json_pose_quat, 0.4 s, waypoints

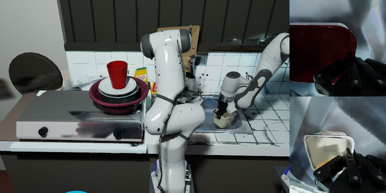R 492 -34 94, 21 3 -98, -55 83 -10, 6. L 495 223 73, 14 10 -99, -84 53 -7, 3. Camera -837 401 1057, 85 3 -53, 3 -100 0
{"right": {"position": [0.492, -0.034, 0.094], "rotation": [0.106, -0.292, 0.951, -0.018], "gripper": 0.006}, "left": {"position": [0.495, 0.223, 0.073], "rotation": [0.084, -0.483, 0.871, 0.008], "gripper": 0.003}}

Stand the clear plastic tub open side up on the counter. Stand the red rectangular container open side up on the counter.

{"right": {"position": [0.487, -0.031, 0.211], "rotation": [0.099, -0.297, 0.949, -0.027], "gripper": 0.000}, "left": {"position": [0.488, 0.230, 0.189], "rotation": [0.090, -0.369, 0.925, 0.003], "gripper": 0.000}}
